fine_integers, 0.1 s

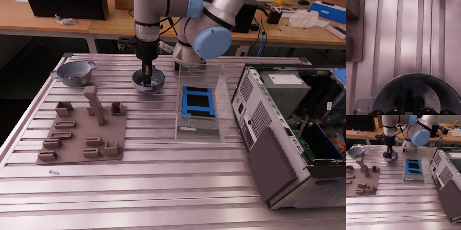R 194 -176 25, 9 -3 -100, -100 -4 -9, 26. Camera 760 -126 466, -68 6 -73, 4 100 5
19355,-17609,2511,-22381,21486,-1366,2594

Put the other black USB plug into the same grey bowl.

19260,-17487,1908,-22231,21562,-1276,0
